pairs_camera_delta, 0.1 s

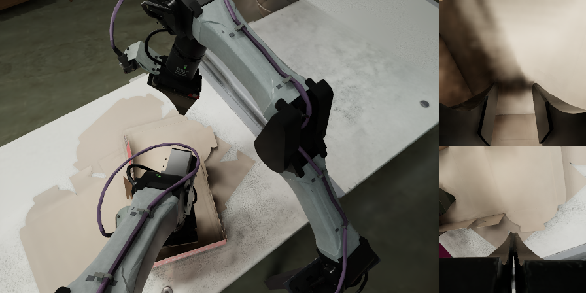R -85 -83 620, -43 58 69, -3 -77 63, 0. L -79 185 654, -17 47 86, -19 -88 44, 43. Camera 685, 0 -46 -89

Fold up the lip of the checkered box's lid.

R: position x=+6 y=-13 z=+23 rotation rx=-7.1 ry=+5.2 rz=+12.5 | L: position x=-3 y=+11 z=+0 rotation rx=-2.5 ry=-0.4 rz=+0.1
